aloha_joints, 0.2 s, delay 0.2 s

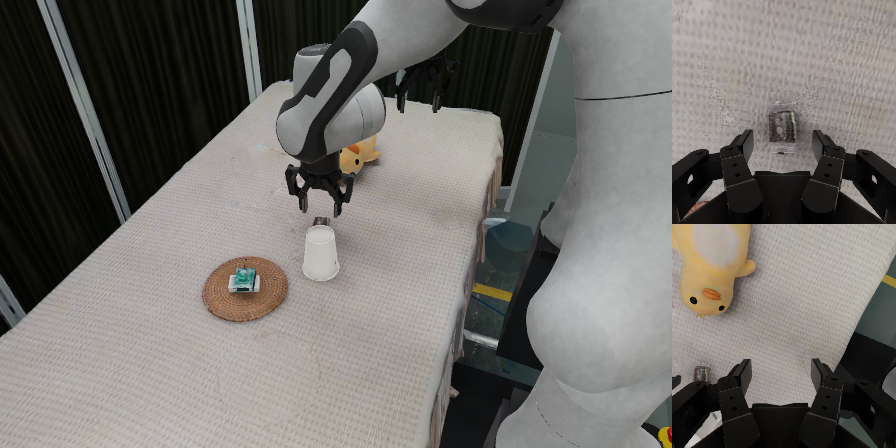R joints -5 -28 6 -157 3 129 18, 364 -244 225, 0 -1 -100, -90 -43 1, 58. L joints -40 27 8 -120 -6 147 5, 495 -57 54, 0 1 -100, -98 -21 0, 58. Camera 147 643 692, 31 -69 -66, -91 -41 1
[-0.695, 0.473, 0.135, -2.098, -0.105, 2.564, 0.087, 0.68, -0.080, -0.484, 0.098, -2.736, 0.052, 2.250, 0.315, 0.68]

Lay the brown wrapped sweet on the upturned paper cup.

[-0.691, 0.514, 0.129, -2.090, -0.113, 2.597, 0.083, 0.68, -0.080, -0.484, 0.098, -2.736, 0.052, 2.250, 0.315, 0.68]
